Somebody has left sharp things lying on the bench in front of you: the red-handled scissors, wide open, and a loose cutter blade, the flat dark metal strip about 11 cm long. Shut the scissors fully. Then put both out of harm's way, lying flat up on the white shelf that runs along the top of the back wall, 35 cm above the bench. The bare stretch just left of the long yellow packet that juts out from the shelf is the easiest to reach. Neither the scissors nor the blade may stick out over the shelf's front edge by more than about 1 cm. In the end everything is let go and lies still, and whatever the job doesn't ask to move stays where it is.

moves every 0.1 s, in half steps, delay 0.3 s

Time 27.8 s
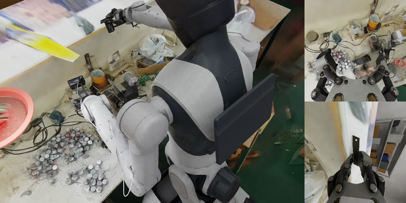C551 R439688565422542546469410531016e551654488 L423715437458558569584498554121e496709337

R497500495
R497500495
R497500495
R497500495
hold
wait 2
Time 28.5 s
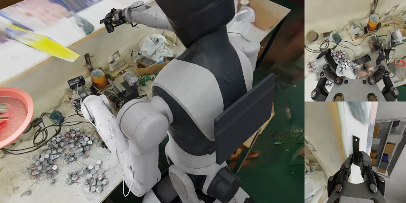C551 R438688565422542546469410530016e550654487 L423715437458558569584498554121e496709337

hold
R500498500502500500514
R500496500502500500510
R502494502500500500514
R505494505500500498508
R513488496500500500508
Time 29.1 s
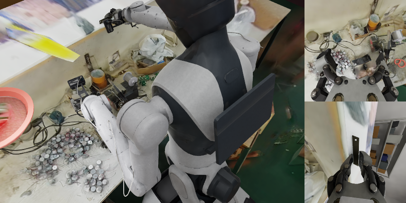C551 R438688564421542546469410530021e550654488 L423715437458558569584498554121e496709337

R520486489
R541480472500500500512
R558478457500500500510
R567478448500500502528
R570482447500500500523
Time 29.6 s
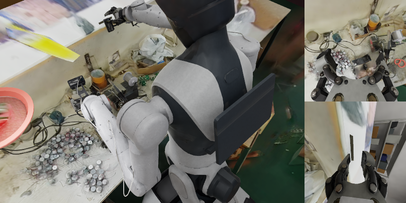C551 R440685562422542546469410530036e557654491 L423715437458558569584498554121e496709337

R556486457500498500530
R544488469500500500519
R527496486500502500511
R509498495
R504500503
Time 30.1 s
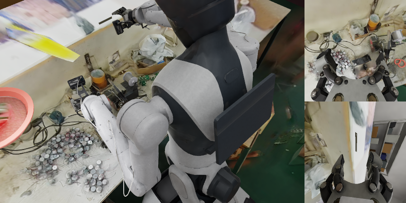C551 R454680549421542545469410530076e578658498 L423715437458558569584498554121e496709337

R502498502
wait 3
L526508502498510502496
L552514506496520501500
L592526509491532503489
L618534511491542505491
L630540511489546502487
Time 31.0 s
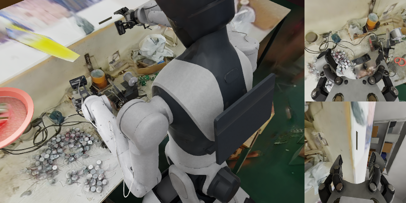C551 R456679548422542546469410530082e581659498 L427716437460559571587499550119e496708335

L628540511489544502491
L627538515491542505487
L625542519491540505491
L616552533495528503487
L608562544497516504491
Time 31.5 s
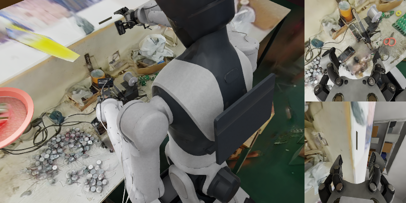C551 R456679548422542546469410530082e581659498 L457724441486564576599505514100e499706326

L609568550500512502487
L609566554502510502490
L604568556499506504486
L602568557501506504491
L582576566502500502493
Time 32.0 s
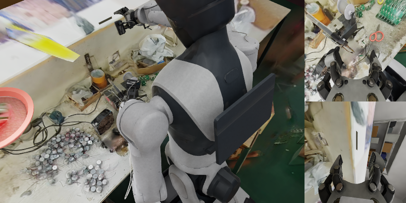C551 R456679548422542546469410530082e581659498 L484739451497565576599510495081e503706327

Re500500500 L542550541e504508539
Re500500500 L514514514e479506515
L518536535502494500500
Re500500500 L519538532500494500500e498506534
L525544534498494500500
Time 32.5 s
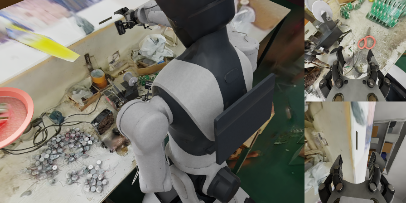C551 R456679548422542546469410530082e581659498 L502754463496564576599513495068e508708337

Re500500500 L506526527502494502500e495504530
Re500500500 L511512510e482504513
L508528526502494500500
Re500500500 L508528526e495502532
L515528523498496500500
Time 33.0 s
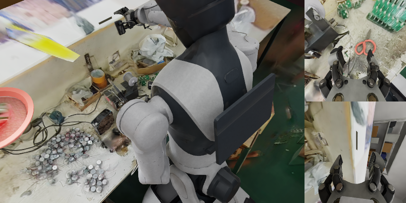C551 R456679548422542546469410530082e581659498 L505762470491564576599513501068e507709344

Re500500500 L503514517e492500523
L511522522500496500500
Re500500500 L503516517e492500523
L508514511500498500500
Re500500500 L501506508e488500512
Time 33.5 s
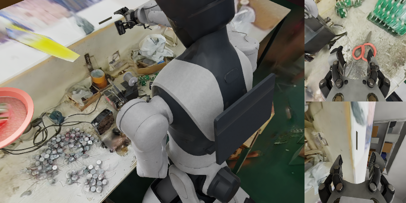C551 R456679548422542546469410530082e581659498 L507768476487564576599513506068e505709350

L505510509
L501506508
L502504502
hold
hold
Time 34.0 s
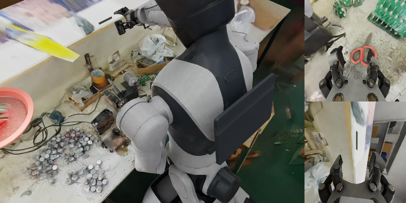C551 R456679548422542546469410530082e581659498 L508771478486563576599513507068e504709355

L500504502500496500500
L499510504
L501510504500498500500
L498510502
L498510502
L498512502
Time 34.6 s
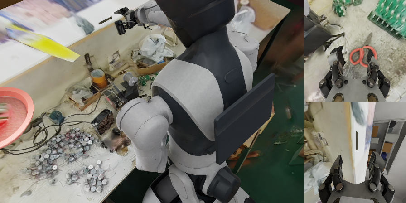C551 R456679548422542546469410530082e581659498 L508773479485564576599513509068e504709356

L498512502
L498514500
L498510500
L498506502
L498506502
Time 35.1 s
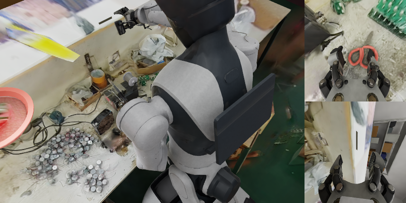C551 R456679548422542546469410530082e581659498 L508776479485563576599513509068e505709357

L498508502e487500506
L498508500e487500506
L500500500
L500500500
hold
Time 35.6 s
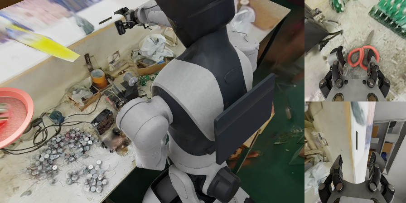C551 R456679548422542546469410530082e581659498 L508777479484563576599513510068e504709358

hold
hold
L500498500500500500460
L500496500500500500460
L500498500500500500460
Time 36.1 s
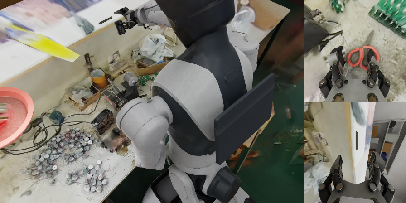C551 R456679548422542546469410530082e581659498 L508777479484563576599513510068e503709358

L500498500502500500460
L500498500502500500460
L500500498500500500460
hold
hold
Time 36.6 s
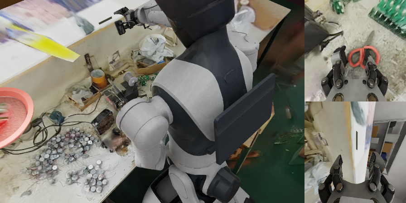C551 R456679548422542546469410530082e581659498 L508776480484563576599513510052e503709358

hold
L497474495
L495448493
L483412483
L471390469502498500490
L452388458504492501490
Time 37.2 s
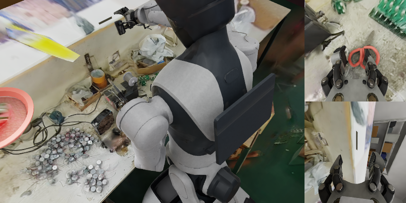C551 R456679548422542546469410530082e581659498 L508773479484563576599513510052e502709356

L443398452504490501490
L432404446504490501490
L430404446504490501490
L430406446502488500490
L430406446502488500490
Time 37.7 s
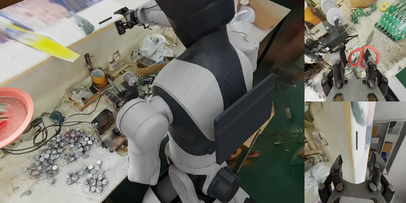C551 R456679548422542546469410530082e581659498 L497748469480563575598513515052e497710343

L417414450504486503490
L407426452504484503490
L394444454504482503490
L386454457504482503490
L382460456504482503490
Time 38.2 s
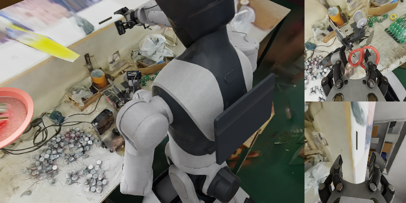C551 R456679548422542546469410530082e581659498 L478725455471561574595514526052e490708333

L379458458504480503490e485492483
L379460458504480503490e487494490
L379458458504480503490
L379458458503480505490
L379454460503480505490
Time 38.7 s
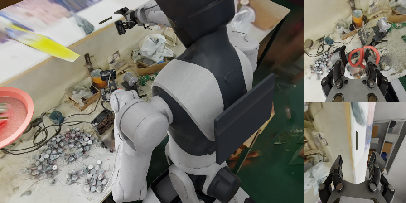C551 R456679548422542546469410530082e581659498 L449714444459559570590514542052e484705327

L378452480504480503490
L377446498504480503490
L379440519504482503490
L381438531504484503490
L385436536506484503490
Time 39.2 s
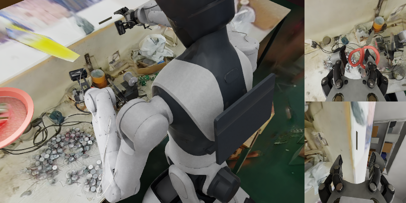C551 R456679548422542546469410530082e581659498 L419704436446556563581514557052e475703330

L387436536506482503490
L387438536504482503490
L387438536504484503490
L387450544504486503490
L390460555504488503490
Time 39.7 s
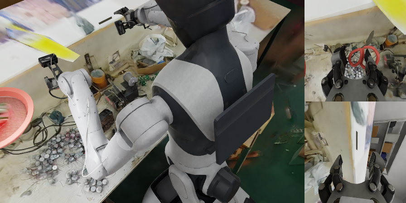C551 R456679548422542546469410530082e581659498 L389690443436554555571514569052e459698349

L396480566502492500490
L397492574
L407500570500498500490
L415500563500496500490
L432506554
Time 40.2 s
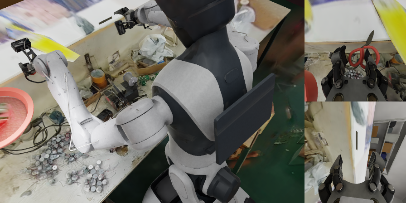C551 R456679548422542546469410530082e581659498 L360681456430551549563513576052e447684369

L446512544
L463518530
L474522520
L485518516
L492514511
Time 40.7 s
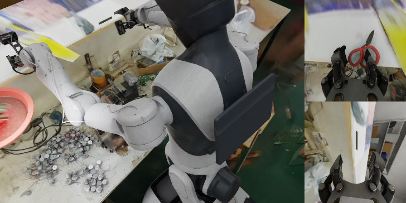C551 R456679548422542546469410530082e581659498 L342684470429551548562513578052e442666384

L495510507
L497512504
L502510502
L504508503
L504508501
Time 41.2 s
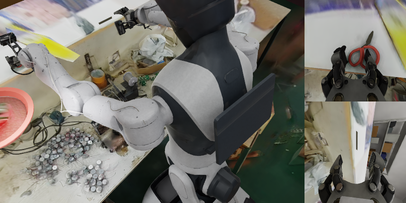C551 R456679548422542546469410530082e581659498 L338687473428550548561513578052e442658389

L504508501
L502508500
L502506500
L502506500
L502506500
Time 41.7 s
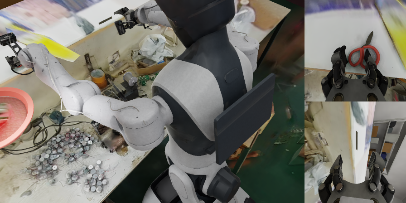C551 R456679548422542546469410530082e581659498 L338688473428550548561513578052e442658389

L502506500
L502506500
L502506500
L502504500500498498514
L502504500500498498511
L502498500498500498508
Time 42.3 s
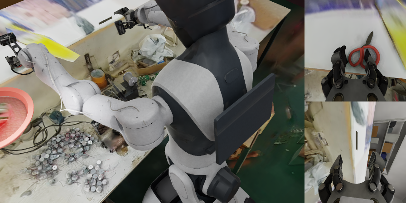C551 R456679548422542546469410530082e581659498 L338688473428551548561513578052e442657389

L500492498
L503474494
L505456493
L524446480504500503506
L545448463504500503506
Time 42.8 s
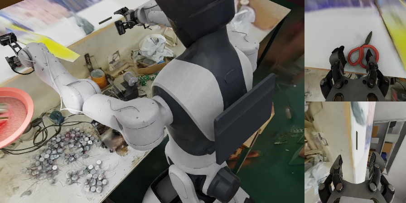C551 R456679548422542546469410530082e581659498 L339688473429553547562513578061e442658389

L559460451504500503511
L565466448504500503508
L554478458502500502509
L537484470502500502506
L519490485
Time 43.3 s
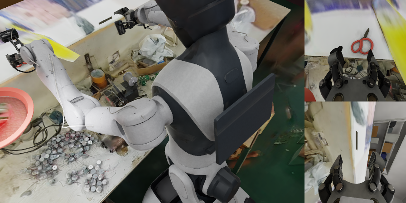C551 R456679548422542546469410530082e581659498 L349678464429553547562513578071e443671380

L505492495
L500494498
L498492500
L498492500
L498492500
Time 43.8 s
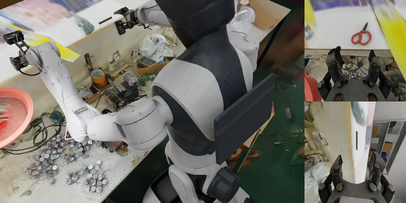C551 R456679548422542546469410530082e581659498 L356676459429552548562513577078e444679374

L498492500
L498494500
L500496500
hold
hold
hold
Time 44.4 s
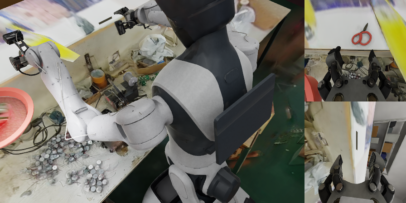C551 R456679548422542546469410530082e581659498 L356675459429552548562513578078e444679374

hold
hold
hold
hold
hold
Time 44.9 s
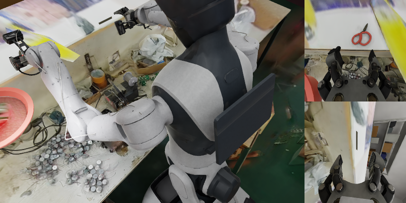C551 R456679548422542546469410530082e581659498 L356675459429552548562513578078e444679374

hold
hold
hold
hold
hold
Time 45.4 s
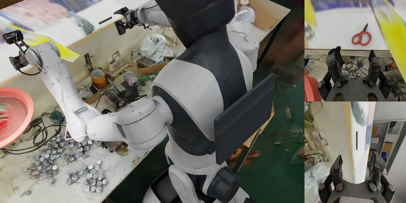C551 R456679548422542546469410530082e581659498 L356675459429552548562513578078e444679374

hold
hold
hold
hold
hold
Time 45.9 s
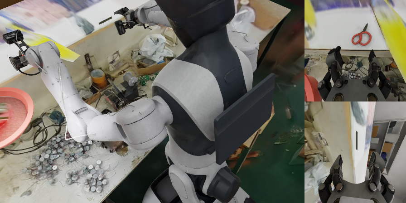C551 R456679548422542546469410530082e581659498 L356675459429552548562513578078e444679374

done
